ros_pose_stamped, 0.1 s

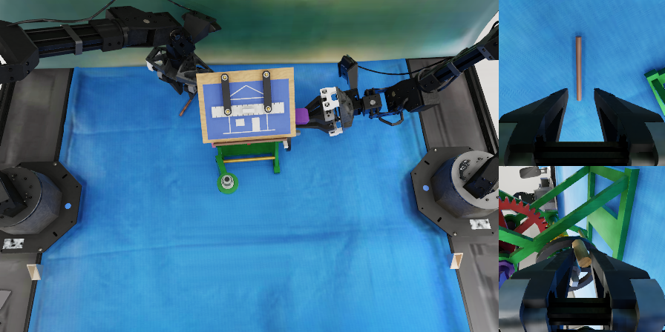R 164 -121 79, -6 95 -30, 4 -30 -95, 14. L 266 136 58, 0 0 -100, -49 -87 0, 26. Camera -207 3 771, 36 -1 -93, -3 -100 0
right_pose: {position: {x: 0.1639, y: -0.1211, z: 0.0785}, orientation: {x: -0.805, y: -0.034, z: 0.009, w: 0.592}}
right_gripper: {position: 0.0144}
left_pose: {position: {x: 0.2655, y: 0.1358, z: 0.0576}, orientation: {x: -0.968, y: 0.253, z: -0.002, w: 0.000}}
left_gripper: {position: 0.0257}

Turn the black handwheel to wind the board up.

right_pose: {position: {x: 0.1664, y: -0.1206, z: 0.0786}, orientation: {x: -0.804, y: -0.035, z: 0.005, w: 0.593}}
right_gripper: {position: 0.0123}
left_pose: {position: {x: 0.2655, y: 0.1358, z: 0.0575}, orientation: {x: -0.967, y: 0.253, z: -0.002, w: 0.001}}
left_gripper: {position: 0.0244}
